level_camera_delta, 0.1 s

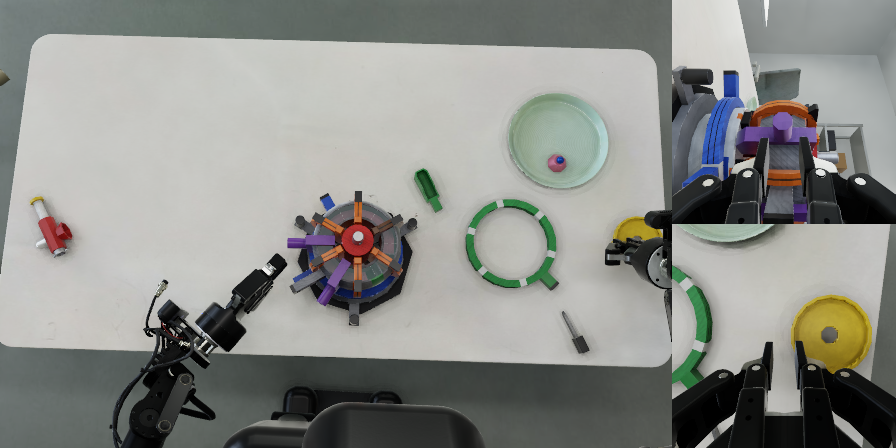R 502 1275 237, -6 93 38, 100 4 6, 21. L -97 1228 196, 66 0 75, -1 -100 1, 25. Camera 1358, 0 98 21, 100 0 0

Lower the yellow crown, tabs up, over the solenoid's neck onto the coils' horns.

R504507502499500498499 L500500500500500500499
